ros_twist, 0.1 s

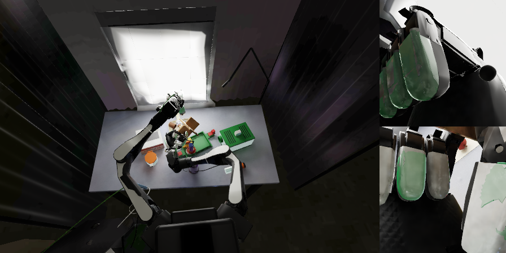R 487 11 175, 45 -79 -40, -76 -58 29, 7, tips 47 88 66, 47 55 69, 23 73 8, 36 71 -7, 49 71 -22. L 558 14 315, -5 -57 -82, 100 1 -7, 30, tips 27 -101 76, 28 -43 79, 18 -73 13, 35 -70 1, 50 -70 -13. Camera -133 8 1280, 51 -2 -86, -9 -100 -2

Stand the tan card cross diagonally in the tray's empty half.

right_twist: {linear: {x: 0.000, y: 0.000, z: 0.000}, angular: {x: 0.00, y: 0.00, z: 0.00}}
right_gripper: {position: 0.000}
right_thumb: {thumb_x: 0.000, thumb_y: 0.000, thumb_z: 0.000}
right_index: {index_x: 0.000, index_y: 0.000, index_z: 0.000}
right_middle: {middle_x: 0.000, middle_y: 0.000, middle_z: 0.000}
right_ring: {ring_x: 0.000, ring_y: 0.000, ring_z: 0.000}
right_little: {little_x: 0.000, little_y: 0.000, little_z: 0.000}
left_twist: {linear: {x: -0.018, y: -0.039, z: -0.035}, angular: {x: 0.42, y: 0.19, z: 0.53}}
left_gripper: {position: 0.036}
left_thumb: {thumb_x: 0.000, thumb_y: 0.000, thumb_z: 0.000}
left_index: {index_x: 0.000, index_y: 0.000, index_z: 0.000}
left_middle: {middle_x: 0.000, middle_y: 0.000, middle_z: 0.000}
left_ring: {ring_x: 0.000, ring_y: 0.000, ring_z: 0.000}
left_little: {little_x: 0.000, little_y: 0.000, little_z: 0.000}
